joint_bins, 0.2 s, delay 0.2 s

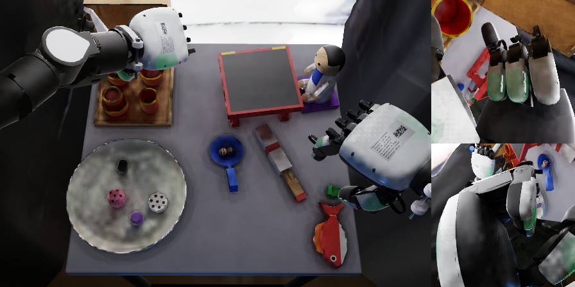R joints -58 -31 42 -5 54 -59, 364 -173 129, -20 69 -69, -76 -55 -33, 49, tips 36 107 75, 38 33 82, 11 74 12, 24 73 -4, 37 72 -19. L joints 18 -83 101 112 -27 -5, 602 116 62, -7 -4 -100, 49 -87 0, 53, tips 49 -113 62, 49 -35 66, 29 -76 1, 46 -71 -7, 57 -73 -27. Camera 149 0 702, 41 0 -91, 0 -100 0

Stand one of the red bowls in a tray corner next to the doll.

128 128 128 128 128 128 152 128 128 128 128 128 128 128 128 128 128 128 128 128 128 128 134 124 134 113 129 141 156 128 128 128 128 128 128 128 128 128 128 128 128 128 128 128
